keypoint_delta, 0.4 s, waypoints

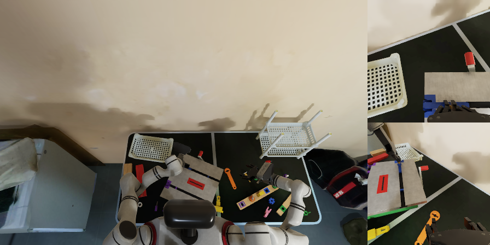R 358 1177 355, -52 71 47, 63 -6 78, 63. L -2 1213 408, 14 94 31, 91 0 -41, 8. Camera 1329, 0 87 50, 100 0 0

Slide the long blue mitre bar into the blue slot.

R500500500 L514500495493499502507499496
